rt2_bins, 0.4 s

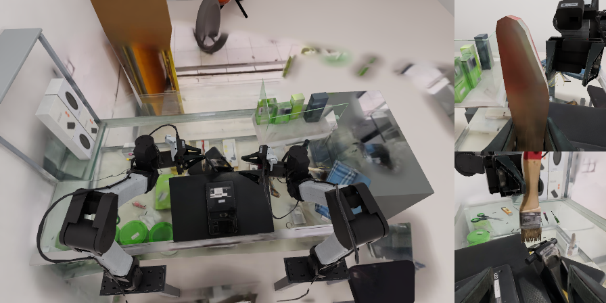R 317 -81 176, 23 97 -7, 97 -23 0, 55. L 353 63 208, 16 -99 -6, -99 -15 -4, 21. Camera -103 -3 937, 53 -3 -85, -6 -100 0

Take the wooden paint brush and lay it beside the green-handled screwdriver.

0 121 89 135 94 134 128 108 152 155 115 157 113 150 255
